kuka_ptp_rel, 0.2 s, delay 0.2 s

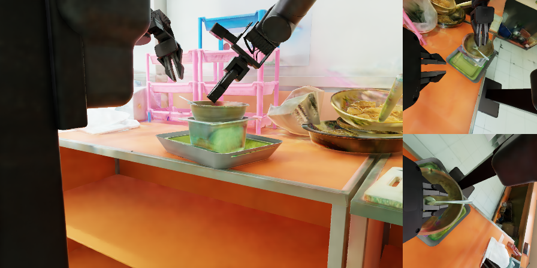R joints 67 -126 -42 -115 -41 -8 56, 293 -124 174, -41 48 -77, 77 63 -2, 23. L joints -56 50 -57 -114 -1 -13 -83, 372 83 229, -9 -44 -89, -38 84 -37, 18. Camera -483 -652 240, 79 58 -19, 59 -81 0

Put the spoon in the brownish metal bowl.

R: PTP_REL {A1 -0.81, A2 1.65, A3 -1.05, A4 6.60, A5 -1.68, A6 -4.53, A7 7.34}
R: GRIP(23.9)
L: GRIP(18.2)
